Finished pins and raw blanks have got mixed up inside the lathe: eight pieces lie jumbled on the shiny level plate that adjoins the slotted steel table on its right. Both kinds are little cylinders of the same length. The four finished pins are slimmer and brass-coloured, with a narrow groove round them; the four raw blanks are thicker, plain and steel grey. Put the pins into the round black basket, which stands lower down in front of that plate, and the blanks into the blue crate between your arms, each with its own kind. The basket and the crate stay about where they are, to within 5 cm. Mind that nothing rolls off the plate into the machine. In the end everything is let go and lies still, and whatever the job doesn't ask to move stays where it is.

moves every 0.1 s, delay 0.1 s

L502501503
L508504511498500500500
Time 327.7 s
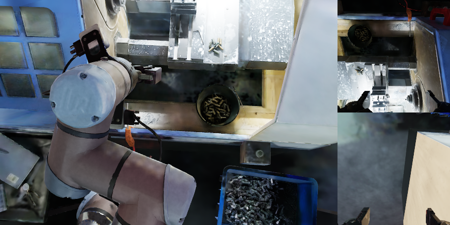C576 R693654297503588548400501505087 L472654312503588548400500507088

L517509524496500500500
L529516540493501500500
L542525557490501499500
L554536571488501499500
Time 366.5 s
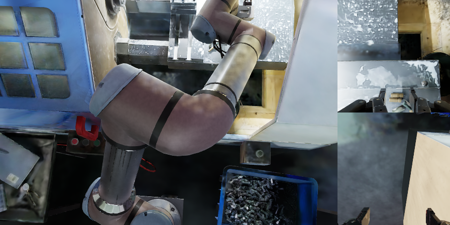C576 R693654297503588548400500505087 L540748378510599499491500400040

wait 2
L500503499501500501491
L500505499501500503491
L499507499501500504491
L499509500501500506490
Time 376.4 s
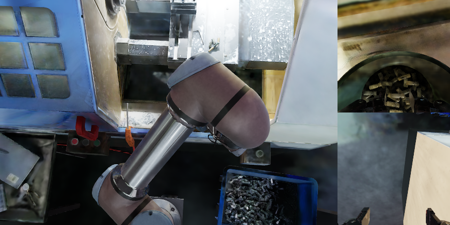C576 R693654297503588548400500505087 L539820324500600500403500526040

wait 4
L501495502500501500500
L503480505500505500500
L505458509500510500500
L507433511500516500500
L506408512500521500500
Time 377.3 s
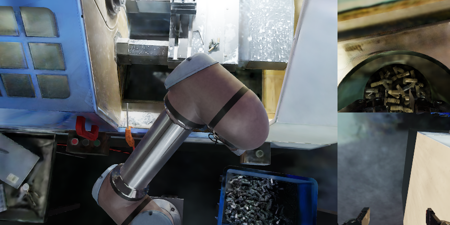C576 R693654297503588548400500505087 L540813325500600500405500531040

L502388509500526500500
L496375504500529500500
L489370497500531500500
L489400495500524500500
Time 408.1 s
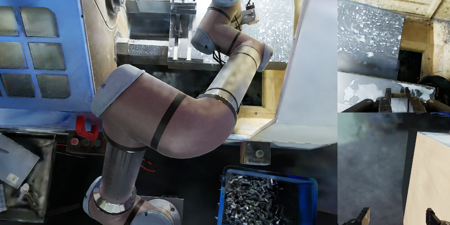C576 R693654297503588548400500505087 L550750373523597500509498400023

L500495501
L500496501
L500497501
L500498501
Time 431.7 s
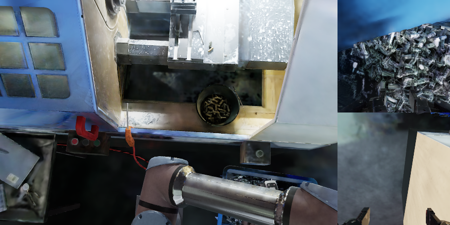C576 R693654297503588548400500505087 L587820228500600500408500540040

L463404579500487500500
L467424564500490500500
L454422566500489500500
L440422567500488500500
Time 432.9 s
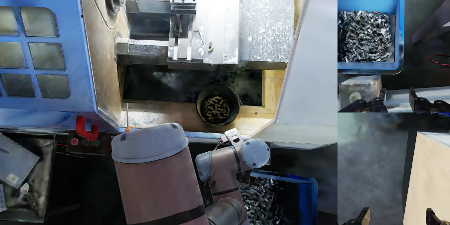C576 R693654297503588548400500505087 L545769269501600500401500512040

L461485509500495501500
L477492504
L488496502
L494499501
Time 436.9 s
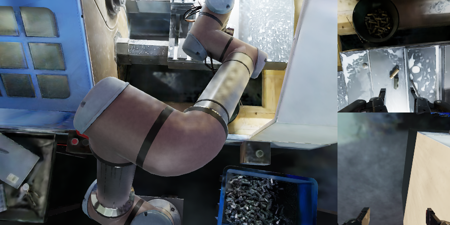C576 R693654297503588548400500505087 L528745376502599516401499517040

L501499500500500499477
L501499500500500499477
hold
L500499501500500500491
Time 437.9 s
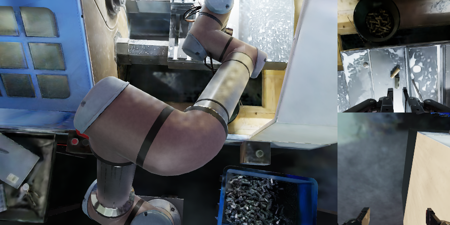C576 R693654297503588548400500505087 L529745377503599516401500517017

L499516500
L499516499
L499516499
L499516500
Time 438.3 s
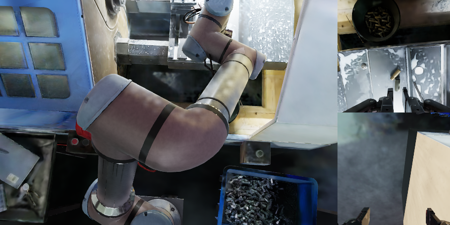C576 R693654297503588548400500505087 L529749377503599516401500517017

L500516500
L500514501
L500513501
L500511501
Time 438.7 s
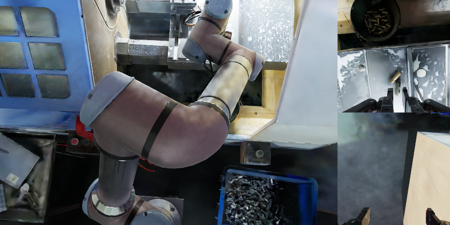C576 R693654297503588548400500505087 L529752377503599516401500517017

L500509500
L499507500
L499505500
L499504500
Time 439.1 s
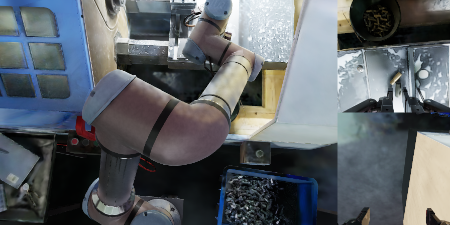C576 R693654297503588548400500505087 L529753377503599516401500517017

L499503499
L500503499500500500483
L500502499500500500483
L500502500500500500483
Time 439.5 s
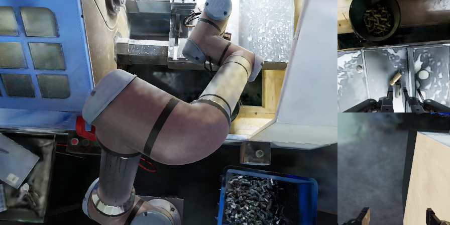C576 R693654297503588548400500505087 L529754377503599516401500517017

hold
L500500500499500500491
L500500500499500500491
L500495499499500500491
L499489498
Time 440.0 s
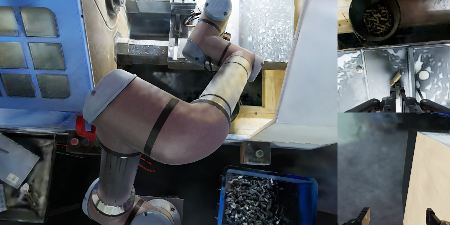C576 R693654297503588548400500505087 L529754377503599516401500517009

L499483497
L500477498
L500472499
L501471500
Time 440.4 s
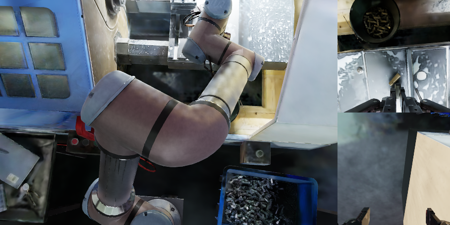C576 R693654297503588548400500505087 L528752376503599515401500517009

L501474500
L501480500
L501485500
L501490501
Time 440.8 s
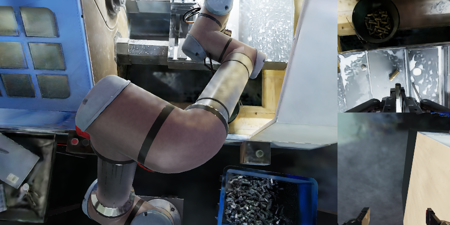C576 R693654297503588548400500505087 L528746376503599515401500517009

L501493501
L501494501
L501495501
L501495501
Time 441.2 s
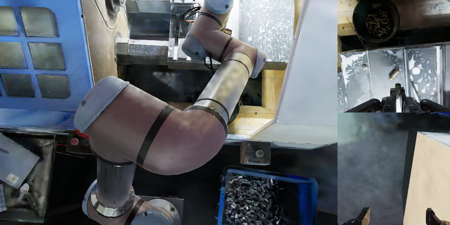C576 R693654297503588548400500505087 L528746376503599515401500517009

L501497501
L501498501
hold
hold
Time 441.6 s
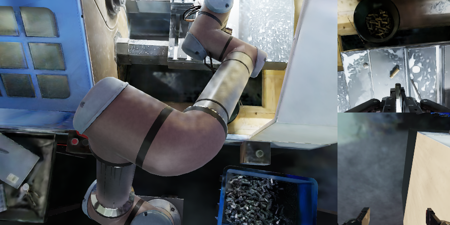C576 R693654297503588548400500505087 L528744376503599515401500517009

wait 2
L503502494500502501491
L513504479500507501491
L526506456499515502491
L539509428498525503491
L549513398497534503491
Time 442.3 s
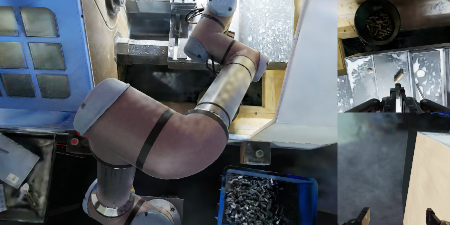C576 R693654297503588548400500505087 L533745370503599514403500524009

L551517371496543504491
L539515393497535503491
L532518378497541504491
L521521365497545504491
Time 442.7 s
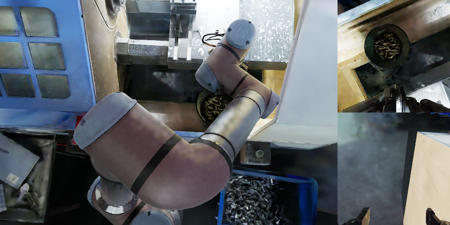C576 R693654297503588548400500505087 L544749343504599510415498553009

L514518391497537503491
L503521377497543504491
L490525370497546504491
L488520396497537503491
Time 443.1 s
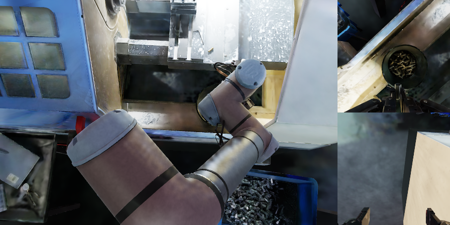C576 R693654297503588548400500505087 L548753314504600506439497579009

L476524390497541504491
L465525393497542504491
L455527395497544504491
L450527403497543504491
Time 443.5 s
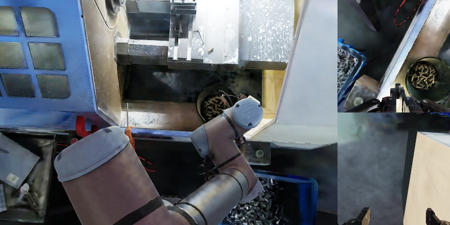C576 R693654297503588548400500505087 L543759287503600503470498595009

L451524421498537503491
L460519442498528503491
L472513464499519502491
L483508479499511501491
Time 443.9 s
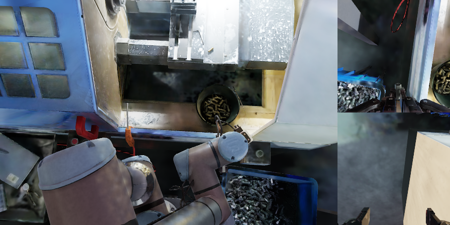C576 R693654297503588548400500505087 L532764269500600500498500600009

L491504490500506500491
L495502495
L497501498
L498501499
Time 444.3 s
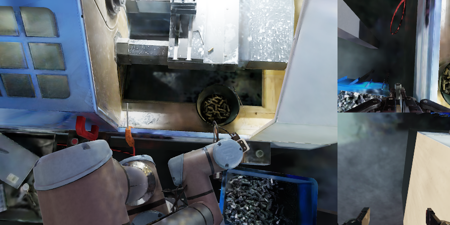C576 R693654297503588548400501505087 L530765266500600500503500600009

hold
hold
hold
hold
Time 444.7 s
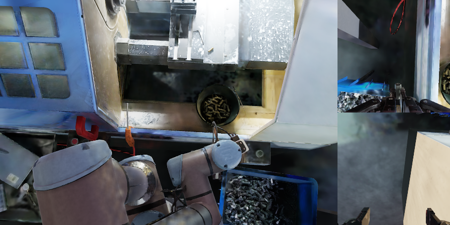C576 R693654297503588548400500505087 L530765266501600500504500600009

hold
L504501500500501501491
L512503499499504501491
L526507497499510501491
L543513495500517500491
L560521490500525500491
L574531485500532500491
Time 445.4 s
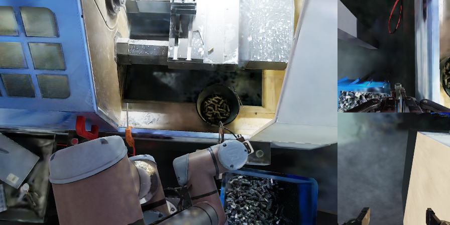C576 R693654297503588548400500505087 L535767266500600500511500599009

L585542478500537500491
L592554469500542500491
L594567460500545500491
L591579451500547500491
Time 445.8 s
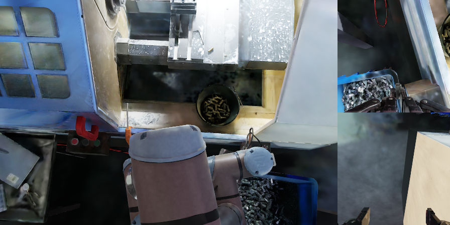C576 R693654297503588548400500505087 L557777260500600500544500590009

L568564460500537500491
L561571455500537500491
L554578451500537500491
L549587445500540500491
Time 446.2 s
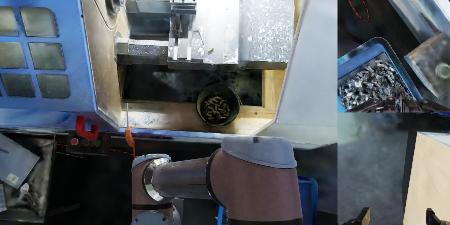C576 R693654297503588548400500505087 L575794250500600500571500571009

L542593442500540500491
L533592444500538500491
L523584449500534500491
L514571458500528500491
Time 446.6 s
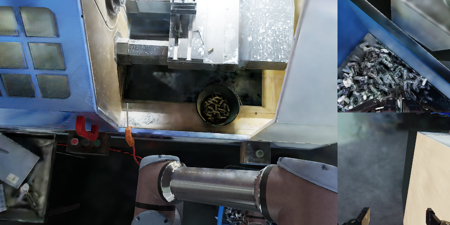C576 R693654297503588548400500505087 L585816236500600500590500544009

L508553469500521500491
L504535480500514500491
L502521488500508500491
L501511494500504500491
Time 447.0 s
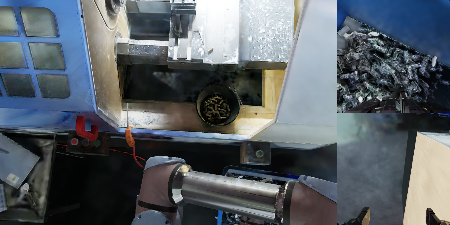C576 R693654297503588548400500505087 L587827230500600500596500529009

L501505497
L500503499
L500501499
hold
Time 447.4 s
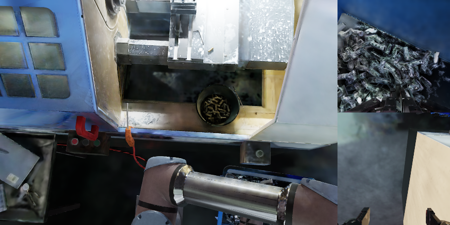C576 R693654297503588548400500505087 L587829229500600500596500527009

hold
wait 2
L500500500500500500531
L500499500500500500531
L500497500500500500531
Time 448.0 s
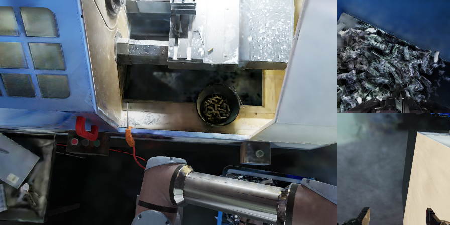C576 R693654297503588548400500505087 L587829228500600500596500527009

L500494500500500500531
L500494500500500500520
L500495500
L500496500
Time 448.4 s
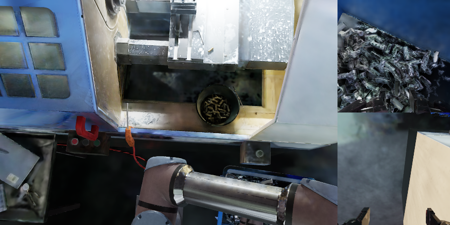C576 R693654297503588548400500505087 L587828228500600500596500527040

L500498500
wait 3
L500496502500499500500
L501486507500496500500
L501472514499491500500
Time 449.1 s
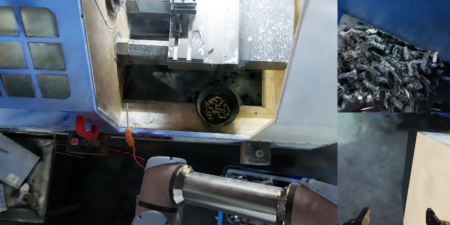C576 R693654297503588548400500505087 L587828228500600500596500527040

L499454524499484500500
L495436533499478500500
L489420543500472500500
L479407551500466500500
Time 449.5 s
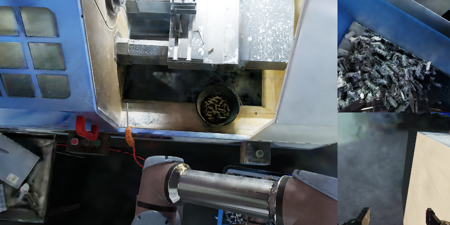C576 R693654297503588548400500505087 L587818233500600500593500538040

L467399557500462500500
L453395560500459500500
L459419546500468500500
L448421545500466500500
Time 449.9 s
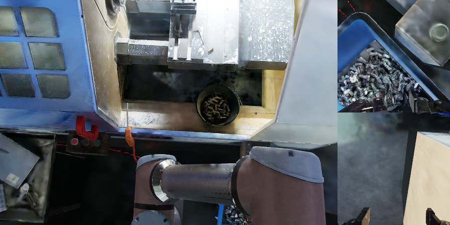C576 R693654297503588548400500505087 L581794246500600500577500563040

L437424543500464500500
L424423544500461500500
L413425541500459500500
L407433536500459500500
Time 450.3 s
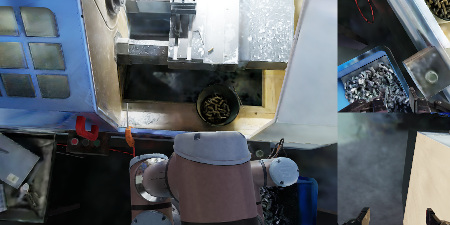C576 R693654297503588548400500505087 L564772258500600500552500586040

L406444528500461500500
L411456521500464500500
L421467514500468500500
L435476509500474500500
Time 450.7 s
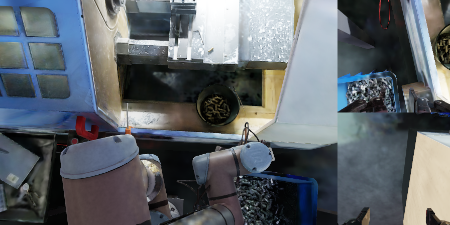C576 R693654297503588548400500505087 L545760264500600500526500597040

L452485505500481500500
L469491503500488500500
L482496501500493500500
L491498501500496500500
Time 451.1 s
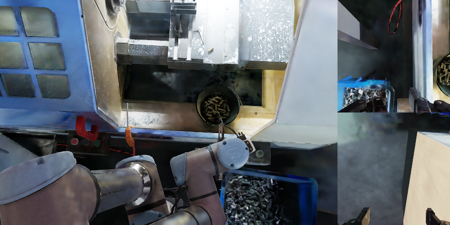C576 R693654297503588548400500505087 L532755266500600500508500600040

L495499500
L498500500
hold
hold
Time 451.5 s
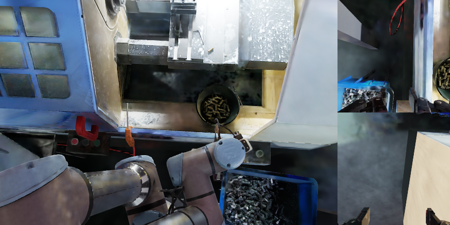C576 R693654297503588548400500505087 L530755266500600500506500600040

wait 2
L503498503
L510494512500497500500
L520487527500492500500
L531479546500487500500
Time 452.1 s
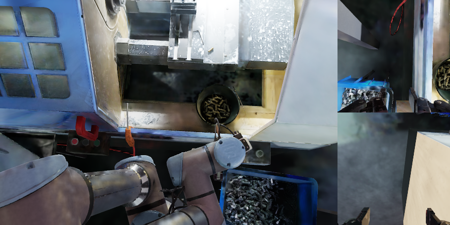C576 R693654297503588548400500505087 L531754268500600500504500600040

L540473569500481500500
L544470592500476500500
L543470615500473500500
L532478596500478500500
